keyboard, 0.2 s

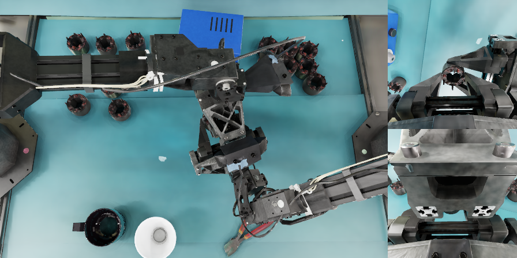R 43 585 188, -32 24 92, 94 -2 34, 44. L 46 568 190, 2 100 0, 34 -1 -94, 46. Camera 677, 0 96 28, 100 0 0

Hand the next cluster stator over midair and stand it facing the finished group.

R> x23 L> z13
